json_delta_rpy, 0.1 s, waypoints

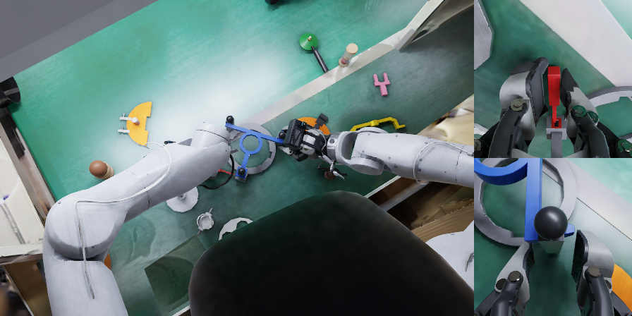R 374 -194 42, 52 63 -57, 77 -64 0, 39. L 386 27 21, 5 6 -100, 78 -63 0, 11. Camera 192 19 1037, 18 -7 -98, -37 -93 0

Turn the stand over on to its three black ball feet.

{"right": {"position": {"x": 4.1, "y": 4.8, "z": -10.0}, "rotation": {"roll": 0.1, "pitch": -0.3, "yaw": 0.7}}, "left": {"position": {"x": 0.1, "y": -0.4, "z": 0.3}, "rotation": {"roll": -0.7, "pitch": -0.4, "yaw": -0.3}, "grip": 0.01}}
